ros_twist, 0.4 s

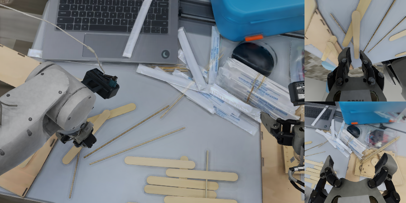R 454 -235 144, 81 13 -58, 16 -99 0, 126. L 426 186 29, 1 0 -100, -60 -80 -1, 26. Camera 116 29 1023, 37 1 -93, 2 -100 0

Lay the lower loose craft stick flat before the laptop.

right_twist: {linear: {x: 0.000, y: 0.000, z: 0.000}, angular: {x: 0.00, y: 0.00, z: 0.00}}
right_gripper: {position: 0.126}
left_twist: {linear: {x: 0.001, y: 0.001, z: -0.028}, angular: {x: 0.00, y: 0.01, z: 0.00}}
left_gripper: {position: 0.025}
